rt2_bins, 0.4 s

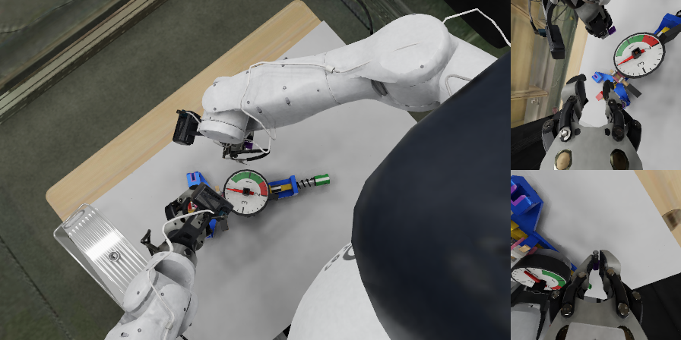R 408 -47 67, 0 -4 -100, 62 -79 3, 10. L 351 101 154, 50 -59 -63, -86 -26 -43, 29. Camera 189 84 1082, 14 -12 -98, -63 -78 0

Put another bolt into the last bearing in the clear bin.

0 126 140 144 157 152 85 255 126 108 147 161 81 130 195
